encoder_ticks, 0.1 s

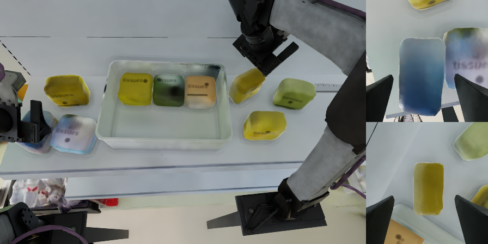R joints 14 105 90 -62 38 71, 387 -294 159, 32 -55 -77, -88 -48 -2, 85. L joints 15 61 34 -26 18 24, 257 338 95, 64 -15 -76, -25 -97 -2, 87. Camera -32 -10 618, 46 -9 -88, -10 -99 5
2204,3239,3071,1339,2479,2859,85,2217,2742,2433,1755,2255,2320,87

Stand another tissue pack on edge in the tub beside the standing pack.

2204,3239,3071,1339,2479,2859,87,2217,2736,2413,1778,2248,2328,80
